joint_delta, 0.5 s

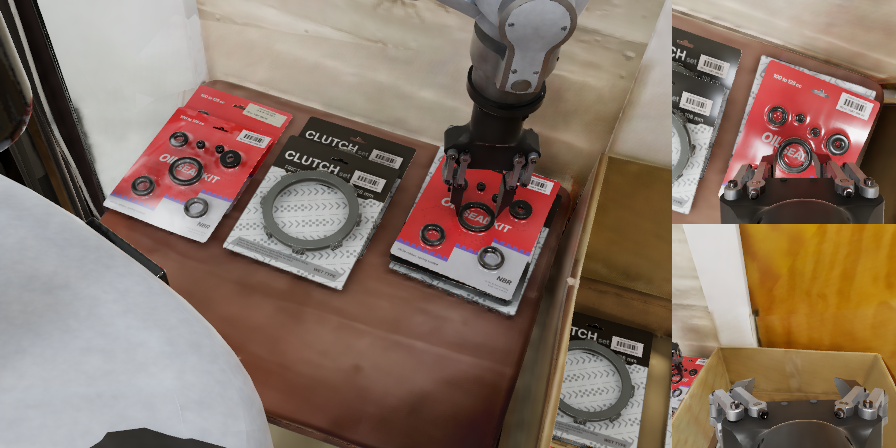R joints -8 -34 -19 110 93 -31 -39, 417 -441 323, 76 32 -57, 39 -92 0, 90. L joints 129 84 -84 -76 148 -1 -66, 499 -35 46, 0 -1 -100, 57 -82 1, 40. Camera -19 -247 731, 48 37 -80, 62 -79 0

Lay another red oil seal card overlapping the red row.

L474494489498487505476460
